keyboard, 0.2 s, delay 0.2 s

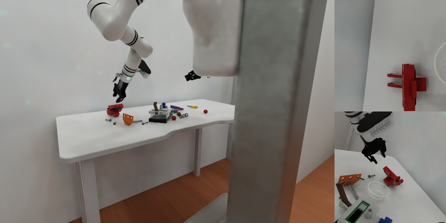R 116 50 993, -90 43 6, -12 -38 92, 23. L -260 146 885, -48 72 50, 51 69 -52, 33. Camera 273, 0 24 97, 100 0 0

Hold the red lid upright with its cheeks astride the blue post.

L> a4 f4 w3
